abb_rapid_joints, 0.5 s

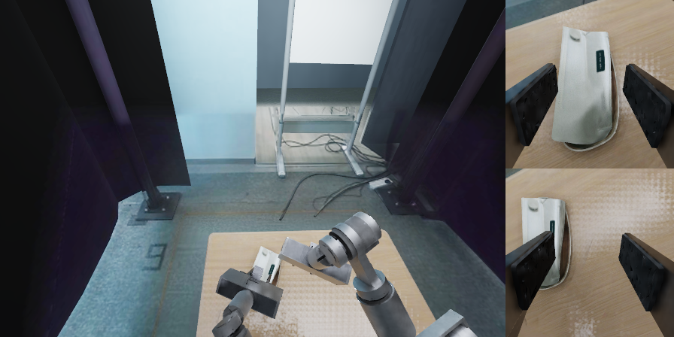R joints 129 -93 -120 -103 5 118 57, 431 -157 220, 40 -2 -91, -39 -91 -15, 50. L joints -81 -109 156 -91 47 69 -41, 441 -31 144, 67 -25 -69, -38 -93 -3, 50. Torso joints 215. Base. Camera 58 1 906, 77 -1 -63, -1 -100 0
T_ROB_R: MoveAbsJ [128.8,-92.5,-120.3,-103.0,4.7,117.8,56.5], vmax, fine, tool0;
T_ROB_R: g_MoveTo 49.8;
T_ROB_L: MoveAbsJ [-81.3,-108.9,155.6,-91.2,46.7,69.4,-40.8], vmax, fine, tool0;
T_ROB_L: g_MoveTo 49.9;
Set_torso [214.8];
Set_base [0.0,0.0,0.0];

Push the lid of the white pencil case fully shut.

T_ROB_L: MoveAbsJ [-81.2,-108.7,155.6,-91.2,46.7,69.4,-40.8], vmax, fine, tool0;
Set_base [0.0,-0.1,0.0];
